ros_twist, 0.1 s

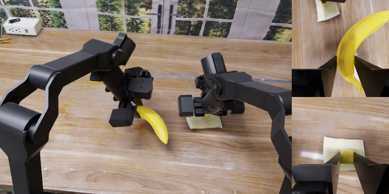R 410 -141 45, 41 6 -91, 14 -99 -1, 20. L 362 62 89, 6 -41 -91, -99 10 -11, 29. Camera -122 -2 702, 66 6 -75, 9 -100 0

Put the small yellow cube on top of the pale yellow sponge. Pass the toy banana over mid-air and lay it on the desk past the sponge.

right_twist: {linear: {x: 0.002, y: 0.001, z: -0.023}, angular: {x: 0.00, y: 0.00, z: 0.00}}
right_gripper: {position: 0.000}
left_twist: {linear: {x: 0.000, y: 0.000, z: 0.000}, angular: {x: 0.00, y: 0.00, z: 0.00}}
left_gripper: {position: 0.000}
